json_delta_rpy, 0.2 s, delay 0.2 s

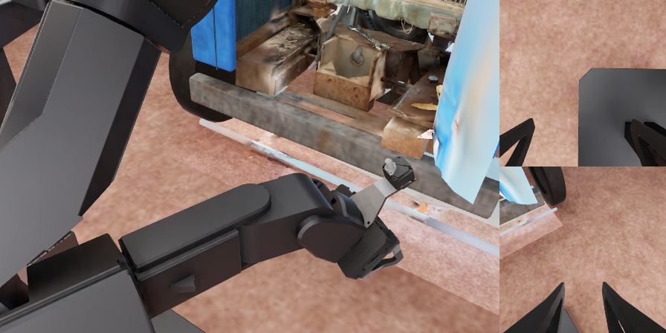R 249 -436 99, 62 -44 -65, -57 -82 1, 40. L 197 282 -178, 38 1 -92, 1 -100 0, 99. Base. Camera -172 -516 561, 63 44 -64, 58 -82 0

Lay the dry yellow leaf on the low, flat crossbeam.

{"base": {"forward": 9.6, "left": 3.6, "turn_left": 0.2}}
